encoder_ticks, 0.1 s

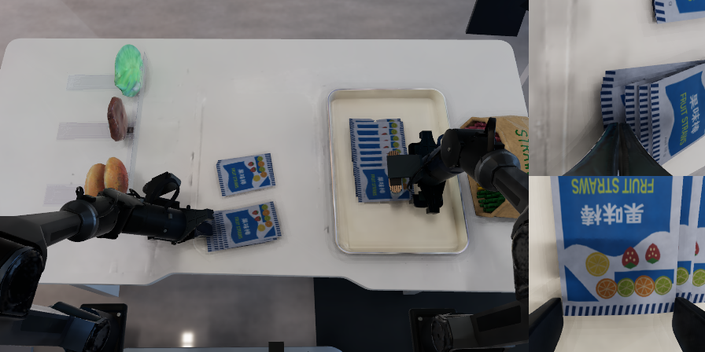R joints 2 96 -47 4 38 -91, 290 -282 29, 12 6 -99, 99 1 12, 72. L joints -18 92 -23 -78 32 46, 190 127 19, 9 -57 -81, 11 -81 58, 0. Camera -25 -1 857, 36 2 -93, 1 -100 -1
2072,3139,1517,2091,2482,1011,72,1844,3094,1790,1155,2414,2569,0

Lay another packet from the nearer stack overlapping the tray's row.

2071,3140,1519,2086,2485,1013,66,1839,3099,1789,1176,2408,2550,0
